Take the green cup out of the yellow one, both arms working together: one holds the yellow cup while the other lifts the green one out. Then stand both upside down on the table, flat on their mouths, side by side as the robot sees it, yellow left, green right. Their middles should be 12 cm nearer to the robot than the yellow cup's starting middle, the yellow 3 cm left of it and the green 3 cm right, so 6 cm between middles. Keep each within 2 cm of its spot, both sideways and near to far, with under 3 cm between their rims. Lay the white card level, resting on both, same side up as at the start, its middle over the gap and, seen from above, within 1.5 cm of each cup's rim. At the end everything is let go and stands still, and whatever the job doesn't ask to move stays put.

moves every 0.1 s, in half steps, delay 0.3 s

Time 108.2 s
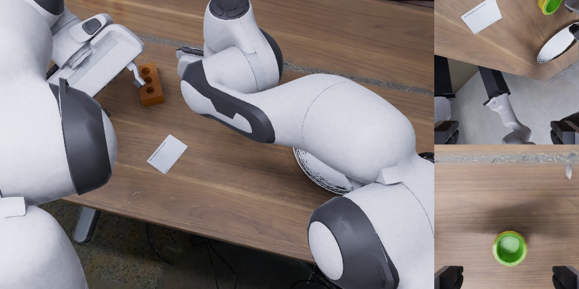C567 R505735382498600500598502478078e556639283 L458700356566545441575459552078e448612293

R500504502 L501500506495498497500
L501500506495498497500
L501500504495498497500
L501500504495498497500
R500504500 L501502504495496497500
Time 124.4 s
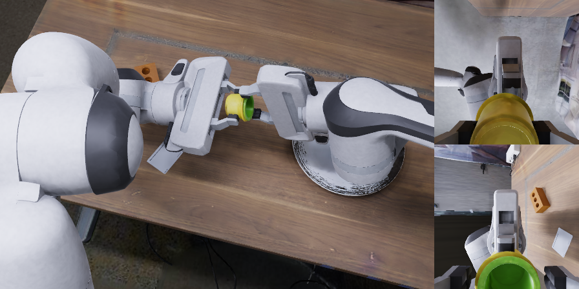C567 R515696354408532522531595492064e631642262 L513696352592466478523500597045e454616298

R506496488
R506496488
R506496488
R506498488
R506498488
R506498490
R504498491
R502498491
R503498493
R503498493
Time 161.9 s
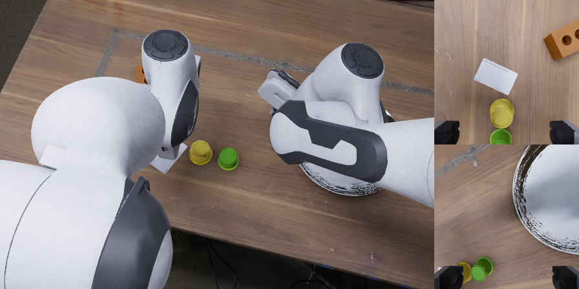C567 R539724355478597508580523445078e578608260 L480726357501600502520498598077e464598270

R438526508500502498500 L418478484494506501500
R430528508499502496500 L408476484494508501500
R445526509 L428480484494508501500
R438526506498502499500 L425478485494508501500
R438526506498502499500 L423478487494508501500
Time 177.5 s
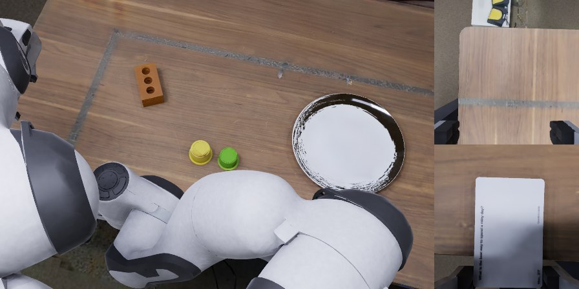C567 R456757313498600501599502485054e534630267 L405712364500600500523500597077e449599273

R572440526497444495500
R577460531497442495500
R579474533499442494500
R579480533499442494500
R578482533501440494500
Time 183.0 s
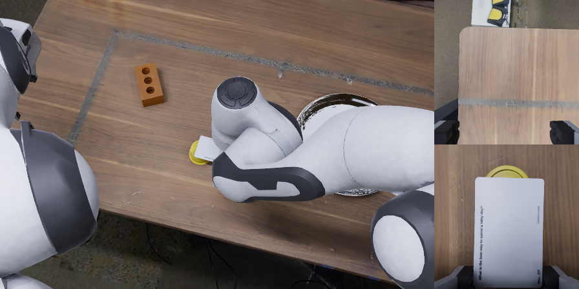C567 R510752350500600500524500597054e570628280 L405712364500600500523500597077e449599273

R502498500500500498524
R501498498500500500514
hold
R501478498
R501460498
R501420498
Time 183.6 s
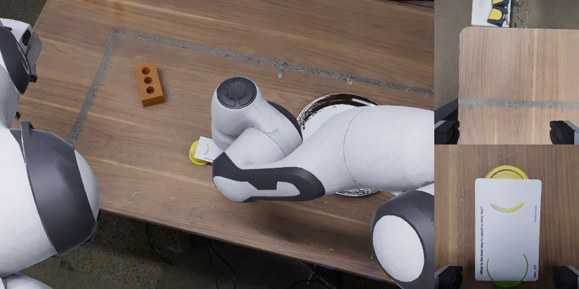C567 R510752350500600500524500597078e570628279 L405712364500600500523500597077e449599273

R503384493
R506356488
R510344483
R513384476495502497500
R516430472495500497500
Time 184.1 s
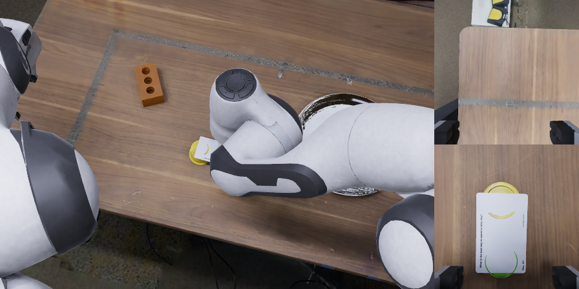C567 R508741353499600502523499597078e571624277 L405712364500600500523500597077e449599273

R515470468493500497500
R513494466492500500500
R511498469492502500500
R510496473492502502500
R509492475494502501500
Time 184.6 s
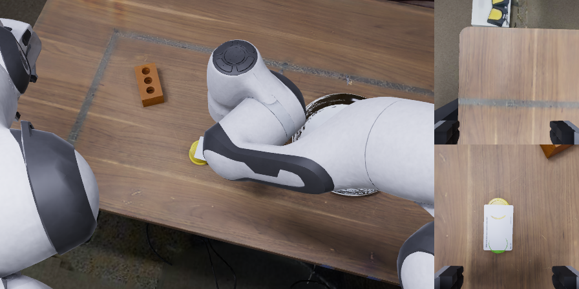C567 R509727353500600502523497597078e572617270 L405712364500600500523500597077e449599273

R507492478494502501500
R507492478494502501500
R507492476494502501500
R507492476494502501500
R507492476494502501500
R507492478494502501500
R507490478494502501500
R508490480
R506490482
R506490482
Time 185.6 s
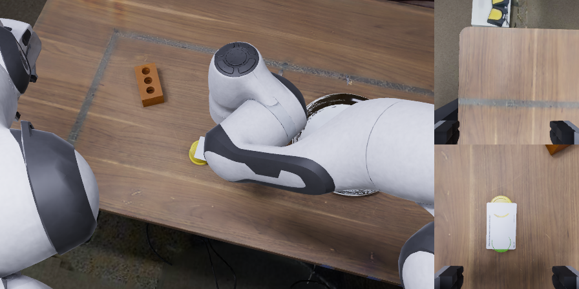C567 R509728352500600501523499597078e572617270 L405712364500600500523500597077e449599273

R506490482
R506490482
R506490482
R507490484
R506492490
R503494495
R501498498
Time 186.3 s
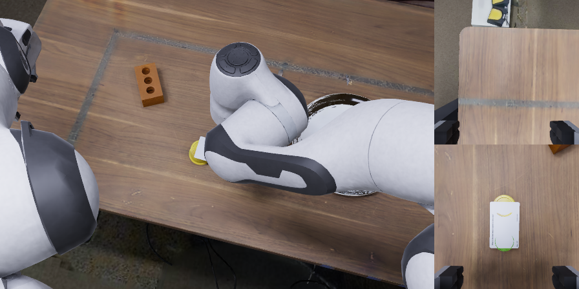C567 R510727350500600500524501597078e573616270 L405712364500600500523500597077e449599273

hold
hold
hold
hold
hold
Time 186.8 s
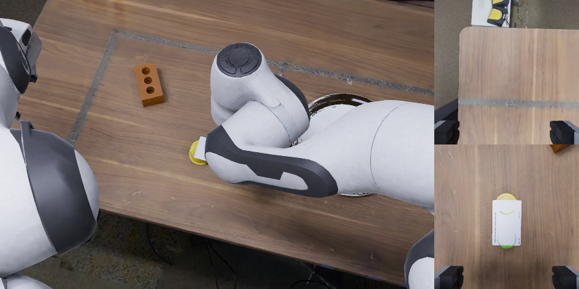C567 R510727350500600499524501597078e573615269 L405712364500600500523500597077e449599273

hold
hold
hold
hold
hold
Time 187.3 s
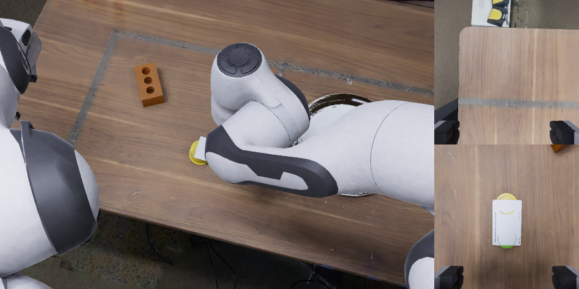C567 R510727350500600499524501597078e573615269 L405712364500600500523500597077e449599273

hold
hold
hold
hold
hold
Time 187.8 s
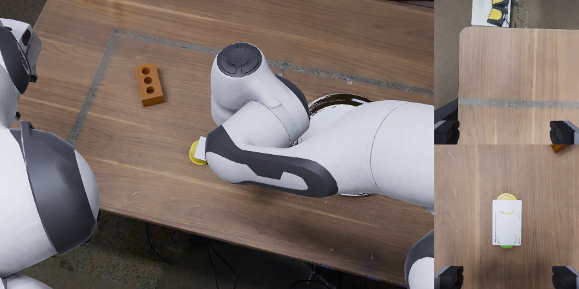C567 R510727350500600499524501597078e573615269 L405712364500600500523500597077e449599273

done
